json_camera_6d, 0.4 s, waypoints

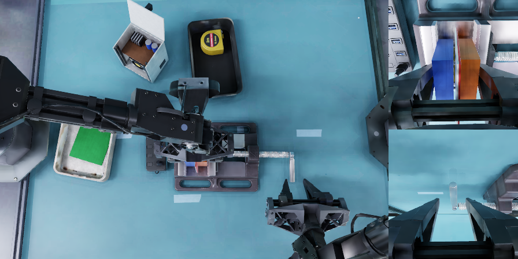R 221 122 734, 4 -52 85, -100 0 5, 33. L 4 49 738, 4 22 97, 100 0 -4, 46. Camera 806, -3 -22 -98
{"right": {"position": [0.221, 0.122, 0.734], "rotation": [0.028, 0.854, 0.520, -0.999, 0.005, 0.047], "gripper": 0.033}, "left": {"position": [0.004, 0.049, 0.738], "rotation": [0.009, -0.976, 0.218, 0.999, 0.000, -0.042], "gripper": 0.046}}

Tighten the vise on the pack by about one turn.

{"right": {"position": [0.221, 0.122, 0.734], "rotation": [0.027, 0.853, 0.520, -0.999, 0.004, 0.046], "gripper": 0.032}, "left": {"position": [0.004, 0.052, 0.750], "rotation": [0.018, -0.976, 0.218, 1.000, 0.014, -0.018], "gripper": 0.002}}
